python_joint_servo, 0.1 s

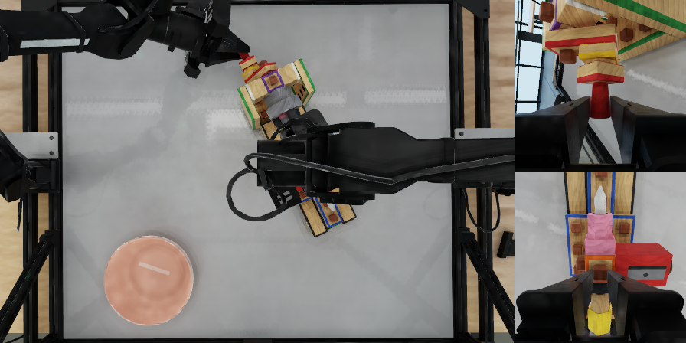R joints -1 107 91 -74 -2 64, 0 -107 142, -3 -1 -100, -42 91 1, 13. L joints 43 118 61 19 44 -77, 230 24 89, -14 -89 -44, -21 46 -87, 18. Camera -5 -6 716, 1 1 -100, -1 -100 -1
right.servo_j([-0.010, 1.861, 1.597, -1.297, -0.030, 1.115])
right.gripper.move(0.013)
left.servo_j([0.752, 2.066, 1.058, 0.326, 0.770, -1.342])
left.gripper.move(0.018)

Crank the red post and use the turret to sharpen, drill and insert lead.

right.servo_j([0.000, 1.852, 1.585, -1.280, 0.001, 1.132])
right.gripper.move(0.000)
left.servo_j([0.751, 2.088, 1.077, 0.330, 0.780, -1.337])
left.gripper.move(0.000)
